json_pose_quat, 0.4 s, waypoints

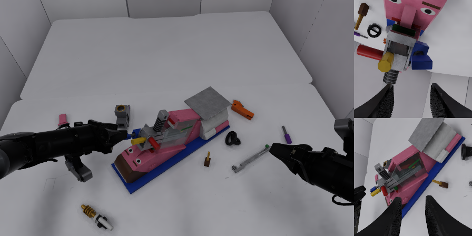R 249 -192 266, 75 46 -47, -3 -70 -72, 24. L 388 157 182, 50 -72 -48, 71 66 -25, 36. Camera 7 37 688, 63 -5 -77, -8 -100 0
{"right": {"position": [0.249, -0.192, 0.266], "rotation": [0.349, -0.840, 0.173, -0.377], "gripper": 0.024}, "left": {"position": [0.388, 0.157, 0.182], "rotation": [0.413, 0.287, 0.811, -0.299], "gripper": 0.036}}

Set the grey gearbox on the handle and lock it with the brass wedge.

{"right": {"position": [0.250, -0.192, 0.265], "gripper": 0.025}, "left": {"position": [0.391, 0.083, 0.251], "rotation": [0.468, 0.237, 0.819, -0.233], "gripper": 0.037}}
